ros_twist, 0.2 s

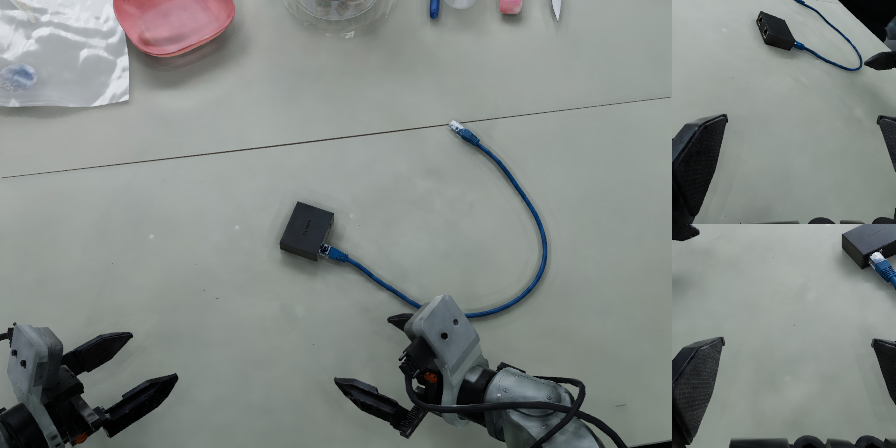R 266 -117 65, 51 72 -46, 69 -67 -28, 85. L 273 102 71, 55 -79 -28, -63 -61 48, 85. Camera 79 -61 758, 43 -4 -90, -8 -100 1

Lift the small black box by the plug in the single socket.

right_twist: {linear: {x: 0.017, y: -0.001, z: -0.006}, angular: {x: -0.04, y: -0.03, z: 0.04}}
right_gripper: {position: 0.045}
left_twist: {linear: {x: 0.000, y: 0.000, z: 0.000}, angular: {x: 0.00, y: 0.00, z: 0.00}}
left_gripper: {position: 0.085}
